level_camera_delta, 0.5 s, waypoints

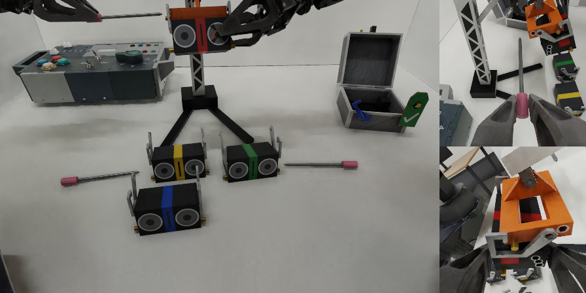R 5 115 433, -90 31 -30, -12 50 86, 54. L -214 88 473, 89 43 16, 15 6 -99, 11. Camera 315, -1 61 79, 100 2 0

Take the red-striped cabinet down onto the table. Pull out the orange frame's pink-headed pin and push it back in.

R500496495501499501459 L500500500500500500492
